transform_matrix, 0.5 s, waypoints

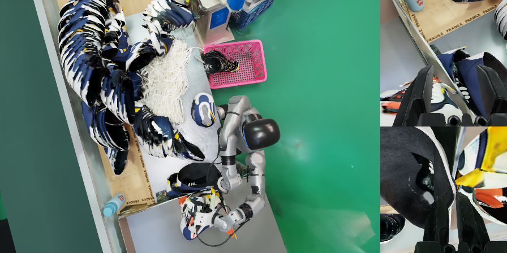R 228 217 175, 43 17 -89, -1 98 18, 8. L 353 255 281, 71 -42 -56, -50 -86 1, 44. Camera 263 -59 1322, -1 -4 -100, -96 28 0
right matrix: -0.903 -0.012 0.429 0.228 0.065 0.984 0.165 0.217 -0.424 0.177 -0.888 0.175; gripper: 0.008
left matrix: 0.490 -0.503 0.712 0.353 -0.272 -0.864 -0.423 0.255 0.828 0.014 -0.561 0.281; gripper: 0.044

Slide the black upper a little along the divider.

right matrix: -0.891 -0.019 0.454 0.235 0.056 0.987 0.150 0.214 -0.451 0.159 -0.878 0.164; gripper: 0.000
left matrix: 0.490 -0.504 0.711 0.353 -0.273 -0.864 -0.424 0.255 0.828 0.013 -0.561 0.281
